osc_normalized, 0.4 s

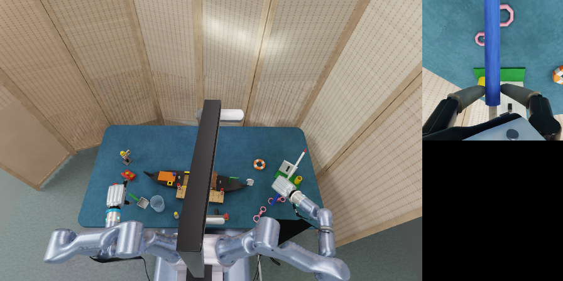R 314 -419 150, 27 -34 -90, 64 76 -9, 17, tips 3 78 130, 5 120 137, -7 87 84, -25 86 81, -44 91 80. L 274 377 172, 46 -27 -85, 89 20 42, 98, tips -2 38 136, -2 153 144, 11 83 87, 29 83 82, 48 89 80. Camera -164 -31 1333, 55 0 -83, 2 -100 2

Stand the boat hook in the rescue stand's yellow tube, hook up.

[0.093, -0.309, 0.212, -0.269, -0.316, -0.092, 1.00, 0.000, 0.000, 0.000, 0.000, 0.000, 0.000, 0.000, 0.000, 0.000, 0.000, 0.000, 0.000, 0.000, 0.000, 0.000, 0.000, 0.000, 0.000, 0.000, 0.000, 0.000, -1.00, 0.000, 0.000, 0.000, 0.000, 0.000, 0.000, 0.000, 0.000, 0.000, 0.000, 0.000, 0.000, 0.000, 0.000, 0.000]
